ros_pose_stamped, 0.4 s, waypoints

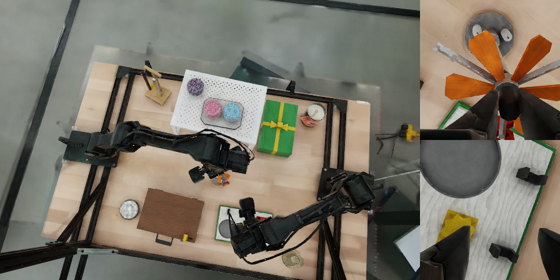R -180 -125 73, 15 29 -95, 91 33 24, 41. L -25 -10 158, -2 -14 -99, 58 -81 11, 11. Camera -198 -5 1147, 27 4 -96, 16 -99 0
right_pose: {position: {x: -0.1804, y: -0.1247, z: 0.0728}, orientation: {x: -0.557, y: -0.814, z: -0.164, w: 0.023}}
right_gripper: {position: 0.0414}
left_pose: {position: {x: -0.0253, y: -0.0104, z: 0.1578}, orientation: {x: 0.950, y: 0.305, z: -0.029, w: 0.066}}
left_gripper: {position: 0.0114}

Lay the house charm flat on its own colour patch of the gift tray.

right_pose: {position: {x: -0.1681, y: -0.1155, z: 0.0867}, orientation: {x: -0.453, y: -0.871, z: -0.175, w: -0.076}}
right_gripper: {position: 0.0417}
left_pose: {position: {x: -0.0248, y: -0.0109, z: 0.1579}, orientation: {x: 0.950, y: 0.304, z: -0.032, w: 0.064}}
left_gripper: {position: 0.0000}
